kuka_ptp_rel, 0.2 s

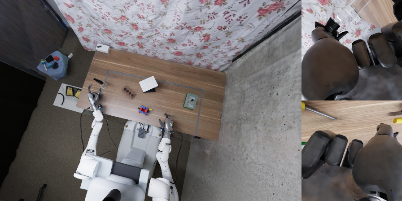R joints -92 -27 -11 -142 -47 -38 12, 414 -166 95, 33 47 -82, -84 54 -3, 47, tips -31 -141 236, -29 -201 235, 0 -139 141, 17 -145 132, 34 -150 121. L joints 75 19 -10 -95 -1 -3 35, 531 502 132, 96 -20 -20, 19 98 -8, 83, tips -53 123 235, -54 222 233, -8 139 139, 10 147 132, 30 150 125. Camera 310 -83 1305, 19 5 -98, 25 -97 0

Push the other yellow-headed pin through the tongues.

R: PTP_REL {A1 -2.84, A2 2.10, A3 3.33, A4 -0.19, A5 0.69, A6 0.98, A7 -1.74}
R: GRIP(40.2)
R: SET_thumb({thumb_x 1.3, thumb_y -3.3, thumb_z -0.5})
R: SET_index({index_x 1.4, index_y 4.3, index_z -0.4})
L: GRIP(85.2)
